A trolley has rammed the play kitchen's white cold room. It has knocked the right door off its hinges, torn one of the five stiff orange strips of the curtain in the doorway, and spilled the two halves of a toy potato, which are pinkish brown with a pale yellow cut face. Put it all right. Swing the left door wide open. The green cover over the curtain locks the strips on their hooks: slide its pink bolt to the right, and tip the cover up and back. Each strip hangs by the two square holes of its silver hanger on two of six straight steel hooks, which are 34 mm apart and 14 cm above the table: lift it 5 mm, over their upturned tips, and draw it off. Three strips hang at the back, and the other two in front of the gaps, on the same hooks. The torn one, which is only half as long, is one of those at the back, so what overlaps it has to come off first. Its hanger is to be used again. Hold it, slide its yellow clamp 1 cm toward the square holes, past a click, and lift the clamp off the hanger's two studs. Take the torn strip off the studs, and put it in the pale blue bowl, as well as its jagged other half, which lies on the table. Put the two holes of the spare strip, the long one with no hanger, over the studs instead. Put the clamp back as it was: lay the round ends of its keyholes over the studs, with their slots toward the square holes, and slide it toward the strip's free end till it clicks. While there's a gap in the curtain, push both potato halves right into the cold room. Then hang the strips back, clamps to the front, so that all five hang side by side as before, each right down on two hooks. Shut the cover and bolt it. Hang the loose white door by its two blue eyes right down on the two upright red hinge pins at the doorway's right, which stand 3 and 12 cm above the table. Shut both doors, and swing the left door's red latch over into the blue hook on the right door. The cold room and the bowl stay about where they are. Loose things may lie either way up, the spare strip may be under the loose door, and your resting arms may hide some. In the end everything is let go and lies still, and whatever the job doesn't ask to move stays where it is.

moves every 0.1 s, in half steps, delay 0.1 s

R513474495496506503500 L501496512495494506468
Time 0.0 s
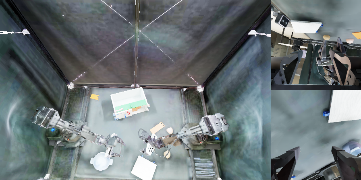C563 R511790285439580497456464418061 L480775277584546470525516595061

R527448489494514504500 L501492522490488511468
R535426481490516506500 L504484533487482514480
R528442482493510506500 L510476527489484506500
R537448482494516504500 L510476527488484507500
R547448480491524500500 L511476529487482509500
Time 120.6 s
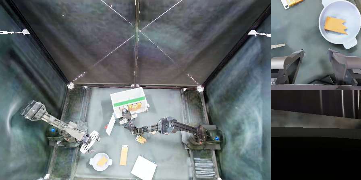C563 R476806360459521589409501458012 L431789285523597489449502414053

R509476447496494503500
R511474459496496503500
R511476463
R506476468498496504500
R506480472
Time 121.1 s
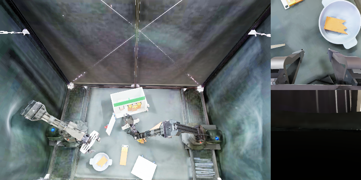C563 R479805349455523586411501454012 L431789285523597489449502414053

R505478480
R503480484
R503480484498498504500
R501480483
R501482483
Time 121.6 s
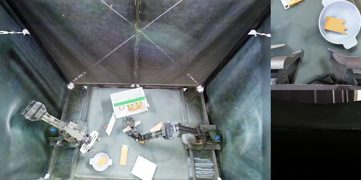C563 R480805345454524585412501452012 L431789285523597489449502414053

R500482487
R501482494
R499482497
R498480499
R498482499
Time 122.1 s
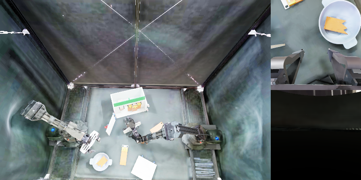C563 R481804343453524585412500452012 L431789285523597489449502414053

R496482498
R496484498
R496484498
R496484498
R496484498
R496484498
R497490501
R499496502
hold
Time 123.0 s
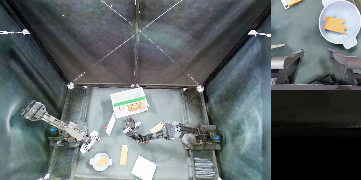C563 R481803343453524585412499452012 L431789285523597489449502414053

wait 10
R496476494498496499540 L500500500500500500494
R495452487498492499540 L501500498500500500494
R496460489501492498535 L500500500500500500488
R499484493501496498515 L500500500500500500488
R512480479510486465505 L500500500500500500488
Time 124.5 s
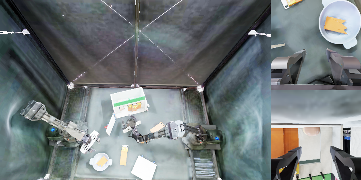C563 R480796342451524584414497450057 L431789285523597489449502414042

R526460464520476434500 L500500500500500500488
R532454451522466420500 L500500500500500500488
R534462447523464418500 L500500500500500500489
R536474451522460420500 L500500500500500500494
R536482451521458422500
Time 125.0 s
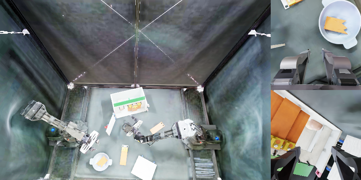C563 R486787335449536578439549438059 L431789285523597489449502414022

R536488451521454423500
R536492451520450425500
R534498452518448429500
R534502452519446432500
R535508450518442433500
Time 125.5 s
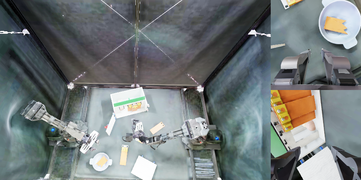C563 R494783326449553567505580440059 L431789285523597489449502414022

R535510450517438435500
R533516449518436438500 L537486469500508500500
R534518452519434440500 L573472439500516500500
R534524452518430442500 L604462425501520498500
R533528449517428444500 L615460428500518496500
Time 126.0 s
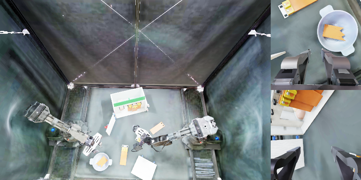C563 R502783317449568553567569474059 L439787279521597488445502417022

R535534450518428449500 L627466447498512495500
R535536450518426449500 L634470459496510494500
R535540450518422451500 L641478487497504492500
R535544450518422453500 L643484505497500492500
R535550450516422457500 L637494533498496495500
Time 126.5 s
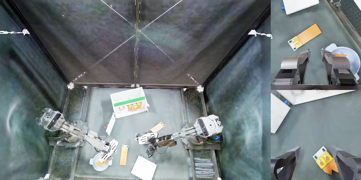C563 R509788308453580537587536533059 L466783269522596486437503422022

R535556448516420457500 L632500553500494496500
R536564451516418457500 L619508576500492496500
R538572452516418457500 L609512589499490497500
R527558466507450470500 L593518603499488497500
R516540481501480483500 L580520613500486500500
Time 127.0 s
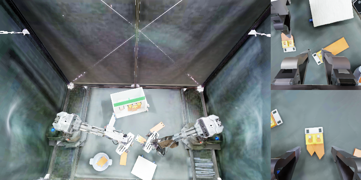C563 R515797298461589523556504583059 L492788283522597487441503420022

R509526491500496491500 L568526609500484500500
R507524494501498494500 L560532603500484500500
R505522494501498494500 L550534559499490497500
R507522494501498494500 L544534519500496496500
R506522496 L530514497501500494500
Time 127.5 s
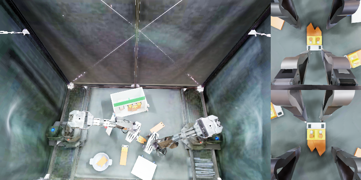C563 R516799297462590521552502585059 L503799303520597490449501414022

R504520495500498496500 L521494492499502493500
R506522496501498494500 L513480495499502493500
R506522496501498494500 L511478496499500493500
R506522496501498494500 L510478498501500494500
R506522496501498494500 L510476498
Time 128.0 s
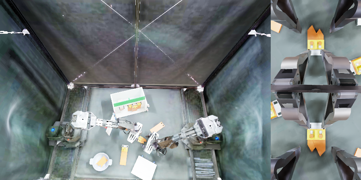C563 R516799297462590521552502585059 L506803303520597490449501414022

R506522496501498494500 L509476500
R506522496501498494500 L509478500
R506522496501498494500 L509478500
R506522496501498494500 L508478497
R506522496501498494500 L509478500
R504516495 L510476498
R503508495 L508478497
R501504498 L509478500
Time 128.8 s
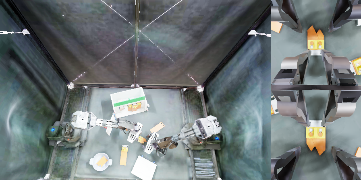C563 R516801297464591521552500586059 L506802303520597490449501414022

L509478500
L508478497
L508478497
L512466497500502491500
L518456495499502488500
L520456496499502488500
L516460499499502488500
L510468498500502491500
L507474499501500494500
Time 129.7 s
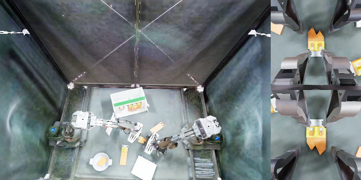C563 R517801297465591521551500586059 L507802302522597489449502414022

L502480501502500496500
L501484503501500498500
L502482501
L503482499
L504480500
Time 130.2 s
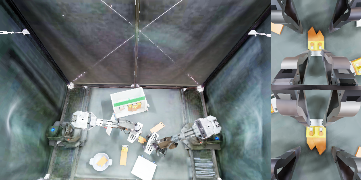C563 R517801297465591521551500586059 L506802302521597489449501414022

L504480500
L505480498
L505480498
L505480498
L506480501
L506480501
L505480498
L505480498
L506480501
L506480501
L505480498
L505480498
L506480501
L506480501
L505480498
L504482500
L506484501
L504486500
L504486500
L503486499
L503486499
L503486499
L503486499
L503486499
L503486499
L503486499
L502488501
L503488499
L500490500
L502492501
L500494500
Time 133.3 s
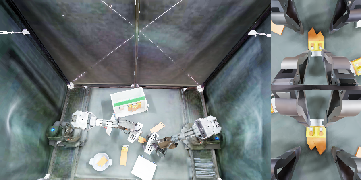C563 R517801297465591521551500586059 L507801302522597489449502414022

L500494500
L500494500
L500494500
L500494500
L500496500
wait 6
R489506506 L504502497
R479512512 L507504494
R480508510 L506506496
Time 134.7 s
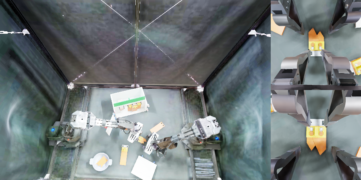C563 R516802297465591521551499586059 L507800302522597489449502414022

R482510509 L510508494
R486514507 L512510493
R487512505 L511512494
R492510503 L507518494
R493512501 L505520498
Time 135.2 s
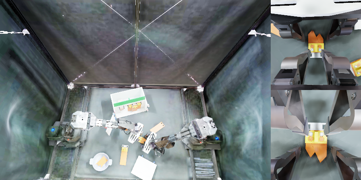C563 R514806298465591521550499586059 L508800301523597489449503414022

R495514502 L505522498
R496510500 L505520498
R497504501 L504522497
L502528496
L502524496
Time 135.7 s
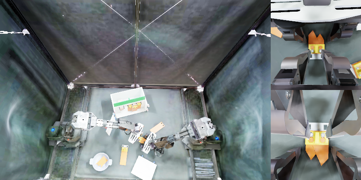C563 R513808298465591521550499586059 L508802301524597489449503414022

L498522499
L498518499
L496518498
L496518498
L496518498
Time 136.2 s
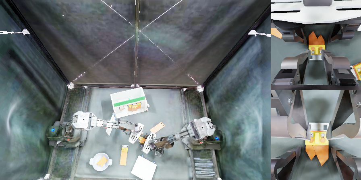C563 R513808298465591521551500586059 L509802301524596489449503414022

L496518498
L496518498
L498514499
L498510499
L501504498
hold
